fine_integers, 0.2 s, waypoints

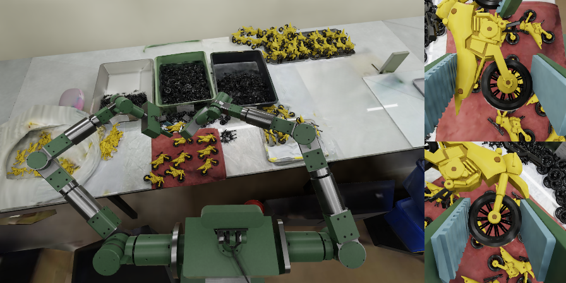R 544 171 222, 34 48 -81, 82 -57 1, 37. L 533 250 227, 8 -57 -82, -99 -13 0, 55. Camera -110 46 1136, 53 0 -85, -2 -100 -1
54415,17131,22183,-24336,-12791,-7887,3654,53285,24969,22738,20053,-17557,6417,5480

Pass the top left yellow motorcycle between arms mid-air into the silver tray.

54435,17149,22231,-24392,-12822,-7891,0,53286,24969,22738,20139,-17567,6384,6724
